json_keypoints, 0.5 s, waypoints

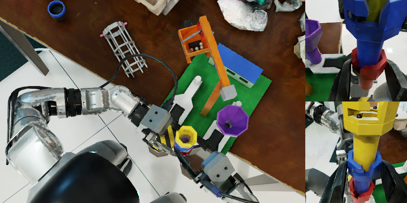R 207 -42 170, 13 98 -12, 99 -14 0, 40. L 206 -37 106, 10 -98 -19, -99 -10 1, 40. Camera 82 -61 987, 18 16 -97, 66 -75 0
{"right": {"points": [191.2, -159.7, 183.9, 177.6, -37.6, 169.6, 237.0, -45.7, 169.4]}, "left": {"points": [194.4, 80.6, 128.5, 176.6, -39.7, 106.1, 236.3, -33.4, 105.5]}}

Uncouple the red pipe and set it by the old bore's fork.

{"right": {"points": [210.5, -160.7, 190.3, 197.5, -41.7, 177.9, 217.5, -41.2, 177.6]}, "left": {"points": [212.9, 81.2, 128.5, 196.6, -36.3, 107.5, 216.5, -37.3, 107.1]}}
